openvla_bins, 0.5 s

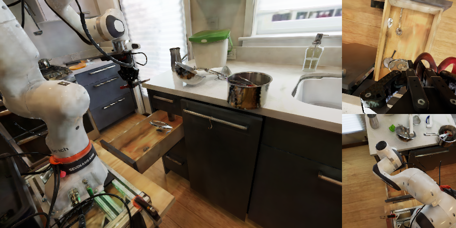R -206 -149 886, 16 92 37, -85 -6 52, 10. Camera 366, -13 -86 -50

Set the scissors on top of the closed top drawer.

152 103 161 139 131 135 1
